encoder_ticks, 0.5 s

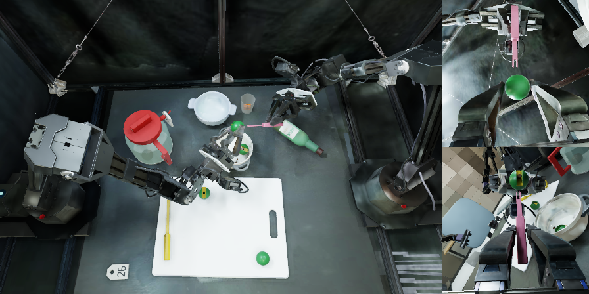R joints -63 26 27 80 94 -99, 178 -131 144, -64 77 -5, 57 43 -70, 13. L joints -3 31 28 -50 -81 155, 144 -35 171, 72 -67 19, 55 38 -74, 35. Camera -223 11 811, 44 0 -90, -3 -100 -1
1336,2339,2359,2953,3119,927,13,2014,2404,2363,1477,1122,3815,35

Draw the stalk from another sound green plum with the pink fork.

1339,2341,2349,2957,3116,928,0,2014,2404,2363,1478,1122,3814,31
